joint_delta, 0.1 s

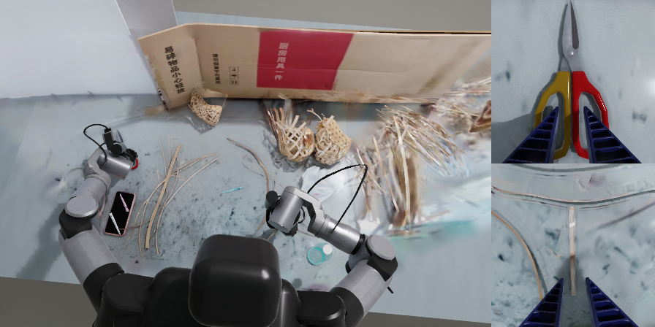R joints -47 -46 51 -115 -55 95 17, 295 -152 73, 7 -5 -100, -63 -78 0, 27. L joints -58 57 -76 -47 73 34 45, 525 479 20, 45 22 -86, 45 -89 0, 31. Camera 42 -37 1324, 36 2 -93, 9 -100 1

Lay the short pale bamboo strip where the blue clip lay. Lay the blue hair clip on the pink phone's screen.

R487493527510500477505499 L493529499456498523491501
